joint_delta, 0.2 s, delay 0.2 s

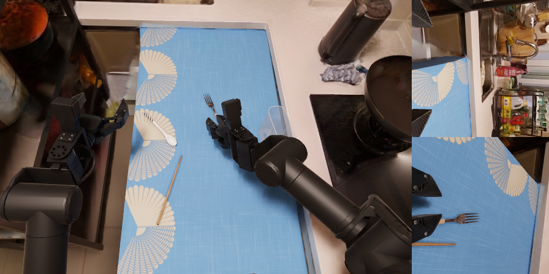R joints -37 -35 54 -88 -61 29 -23, 603 -107 50, 73 28 -62, 35 -94 0, 27. L joints -2 9 0 -118 9 42 -6, 591 214 204, 95 -17 -27, -17 -99 3, 108. Camera 148 -1 843, 44 -8 -89, -3 -100 7

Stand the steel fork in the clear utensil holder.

R495477497503470547507498
